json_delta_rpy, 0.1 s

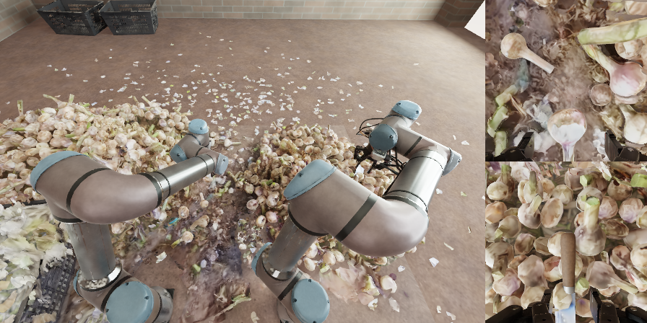R 479 -595 237, -1 0 -100, 57 82 0, 45. L 581 110 77, 0 0 -100, 62 79 0, 80. Camera -67 -54 964, 63 -2 -78, -2 -100 1

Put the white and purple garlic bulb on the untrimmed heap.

{"left": {"position": {"x": 0.0, "y": 0.2, "z": -6.5}, "grip": 0.99}}
